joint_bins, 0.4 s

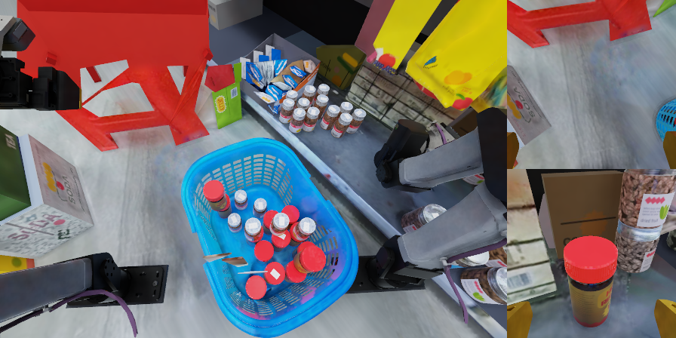R joints -12 101 25 54 61 18, 295 -519 222, 27 -95 -19, -96 -27 2, 80. L joints 12 77 98 -83 6 11, 277 350 435, 47 0 -88, -2 -100 -1, 93. Camera -13 8 694, 49 -4 -87, -4 -100 2

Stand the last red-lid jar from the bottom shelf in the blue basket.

115 141 134 148 112 114 219 128 128 128 128 128 128 255
